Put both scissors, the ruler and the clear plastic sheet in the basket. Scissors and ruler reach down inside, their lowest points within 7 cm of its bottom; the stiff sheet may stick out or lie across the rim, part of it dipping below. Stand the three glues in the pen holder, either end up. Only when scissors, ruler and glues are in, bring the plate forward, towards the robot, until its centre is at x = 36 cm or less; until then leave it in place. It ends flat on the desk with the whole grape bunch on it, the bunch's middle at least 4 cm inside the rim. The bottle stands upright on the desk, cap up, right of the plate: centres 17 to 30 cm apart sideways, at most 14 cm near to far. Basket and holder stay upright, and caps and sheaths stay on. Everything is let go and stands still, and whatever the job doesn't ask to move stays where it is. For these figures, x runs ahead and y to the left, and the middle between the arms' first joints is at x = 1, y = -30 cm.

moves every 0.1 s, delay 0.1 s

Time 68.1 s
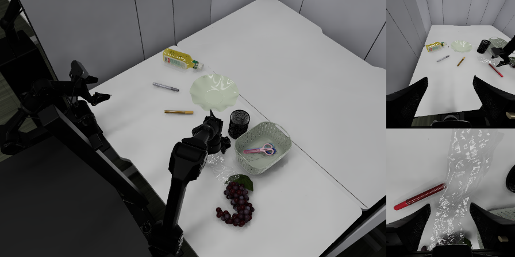C555 R521804423503600500585497552088 L414747468571553547556498418100

R504512497
R504512497
R504511497
R503509497
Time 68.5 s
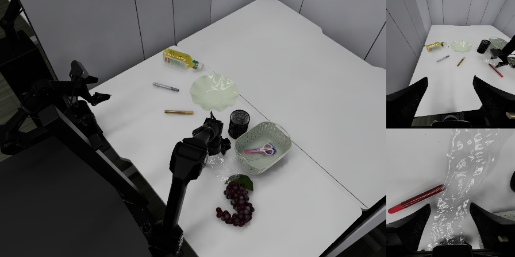C555 R522807423503600500585497552088 L414747468571553547556498418100

R503506497
R503504497
R502503497
R502503497500501500495
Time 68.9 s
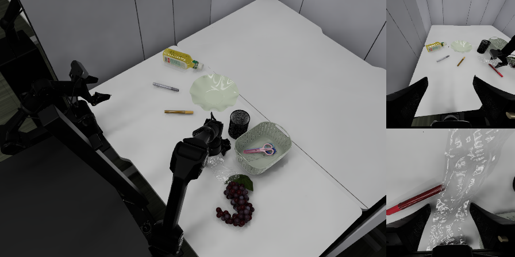C555 R522808423503600500585497552088 L414747468571553547556498418100

R502503497500501500495
R502503497500500500495
R501502498500500500495
R501501499500500500495
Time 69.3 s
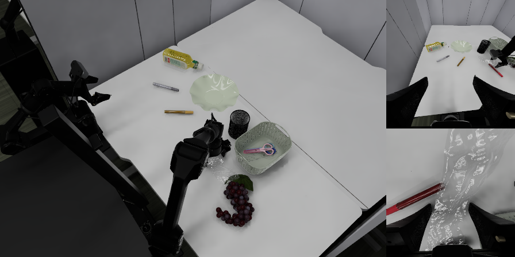C555 R522809422503600500586497552083 L414747468571553547556498418100

R500500499500500500495
R500500500500500500495
R500500500500500500495
R500500500500500500495
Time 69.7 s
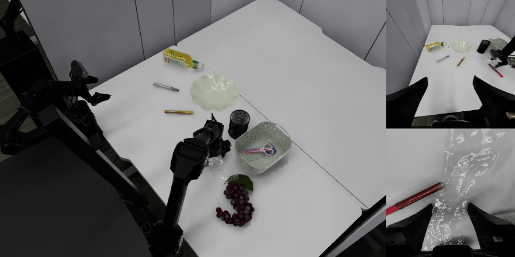C555 R522809422503600500586497552077 L414747468571553547556498418100

R500500500500500500495
R500500500500500500508
hold
hold
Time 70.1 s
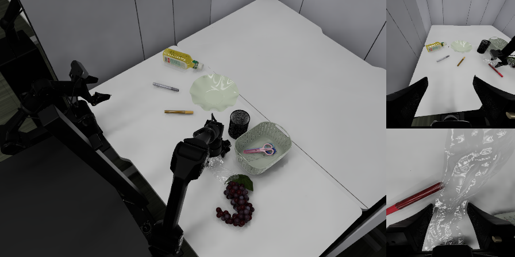C555 R522809422503600500586497552075 L414747468571553547556498418100

hold
hold
R497481499
R494462498
R493442498501500500500
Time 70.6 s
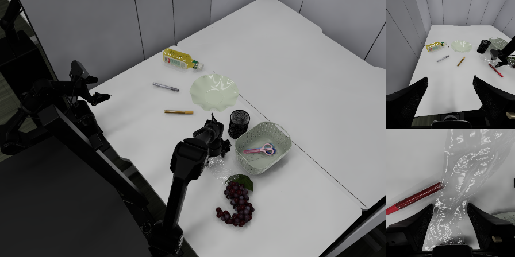C555 R522807422504600500586497551075 L414747468571553547556498418100

R492429499502500500500
R498423503506503498500
R504422506509505498500
R513431509512511497500
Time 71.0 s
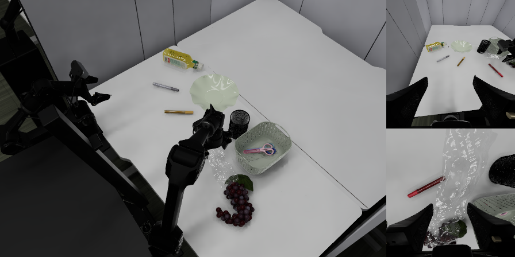C555 R523787421505600503586494550075 L414747468571553547556498418100

R521440511513516497500
R527450511515521498500
R529456511515522498500
R530457511516521498500
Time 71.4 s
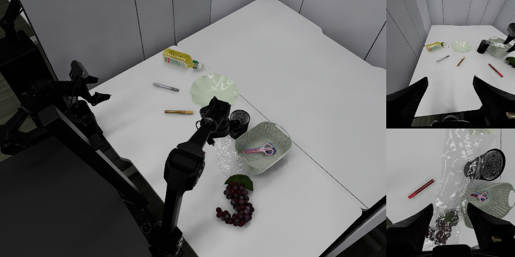C555 R530771424511598514592484535075 L414747468571553547556498418100

R530456512517521498500
R519466509513514499500
R509477507509508500500
R501485506506503500500
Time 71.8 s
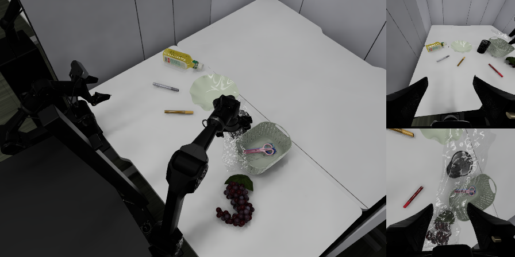C555 R539762426517596523597479515075 L414747468571553547556498418100

R499487506505502500500
R499487506504502500500
R499487505504502500500
R499489504503501500500
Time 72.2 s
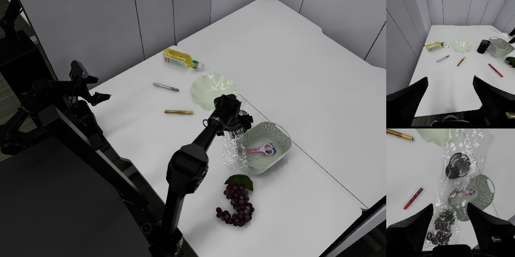C555 R539761427517595525597479513075 L414747468571553547556498418100

R498494502
R498497501
hold
hold
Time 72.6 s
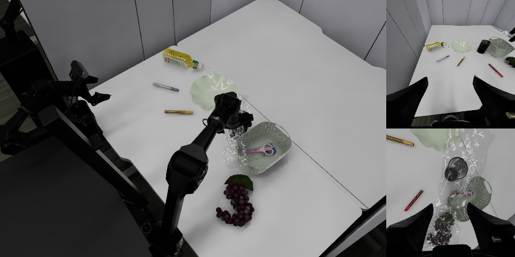C555 R539759428518595527597479511075 L414747468571553547556498418100

hold
hold
hold
hold
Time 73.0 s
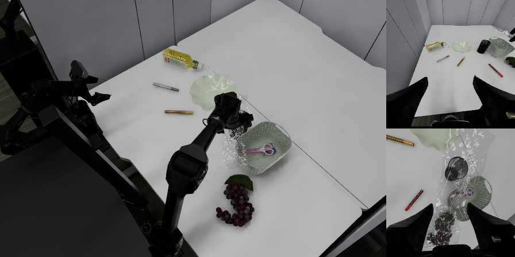C555 R539759428517595527597479511075 L414747468571553547556498418100

hold
R511491503504505499500
R521483506508510498500
R531474510512515498500
R539471511514518498500
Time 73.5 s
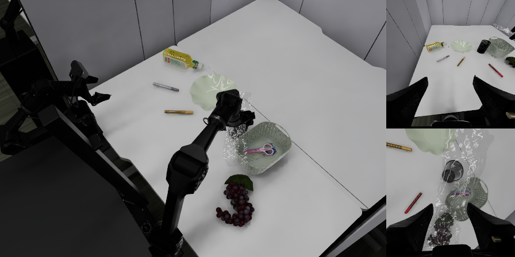C555 R542755429520593531597477504075 L414747468571553547556498418100

R543476513515518499500
R543484513514518500500
R532494510509513501500
R533502511508514502500
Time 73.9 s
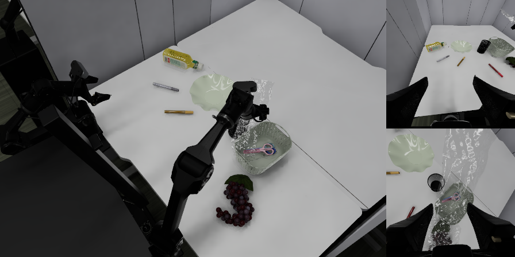C555 R554745433529587540595477481075 L414747468571553547556498418100

R538507513509515502500
R533510511507513502500
R534518510506513503500
R535524511506513504500
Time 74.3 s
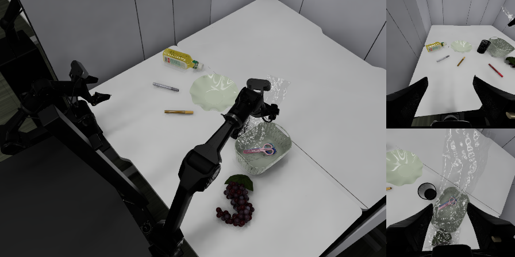C555 R564746436534584543592481465075 L414747468571553547556498418100

R537528511506514504500
R535535510506513504500
R531539509505511504500
R529541509505510503500
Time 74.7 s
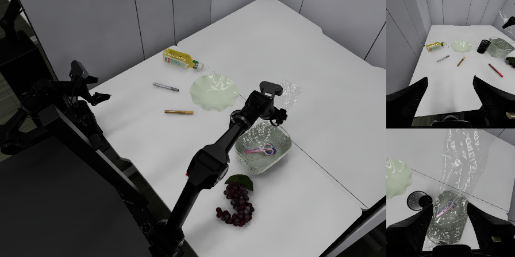C555 R573753439536583542587487453075 L414747468571553547556498418100

R521530506503507502500
R514532504503504500500
R510535503502502500500
R509539503502502499500
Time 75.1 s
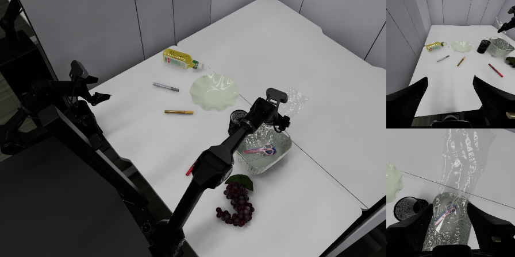C555 R579763441536583542583491445075 L414747468571553547556498418100

R508534501
R507531500
R506528499
R505526498
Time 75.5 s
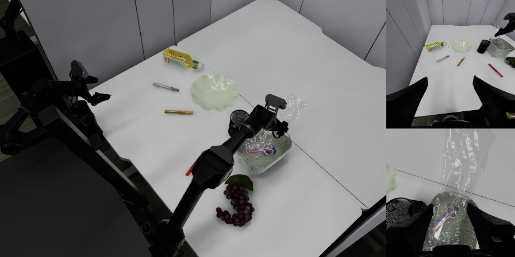C555 R580773442537582543583492444075 L414747468571553547556498418100

R504525498
R504523498
R504521498
R503520498500501500500
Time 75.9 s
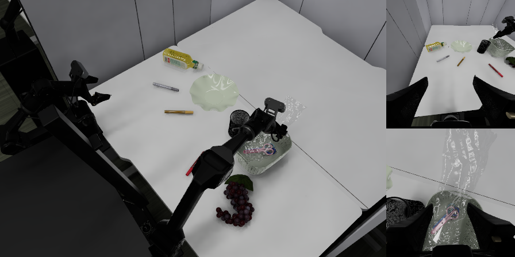C555 R580778442538582544582492444075 L414747468571553547556498418100

R503520498
R503520498
R503516498
R503514498
